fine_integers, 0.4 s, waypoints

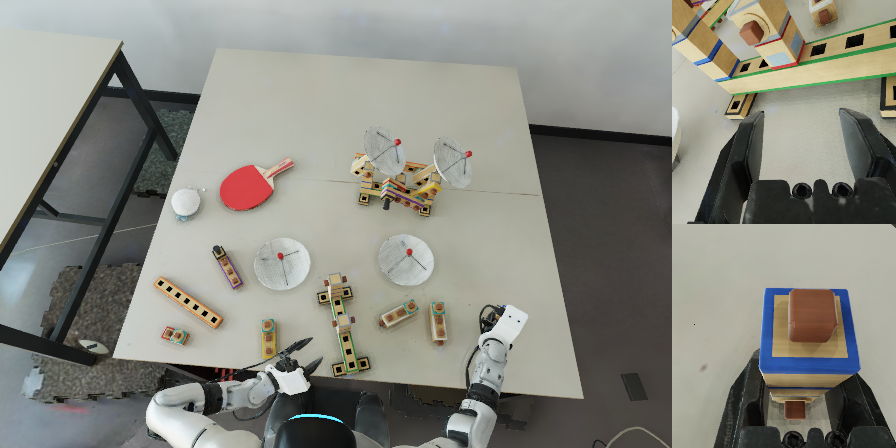R 356 -438 44, 76 -42 -50, -48 -88 0, 31. L 236 40 62, 65 -71 -27, -73 -51 -45, 50. Camera 65 -12 1050, 47 2 -88, 6 -100 1
35553,-43769,4389,24480,-6258,14030,3130,23630,4047,6213,18643,-14344,17599,5049

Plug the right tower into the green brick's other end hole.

34327,-39419,10596,21909,-3469,15764,0,24191,2689,11190,18613,-14548,14370,5196
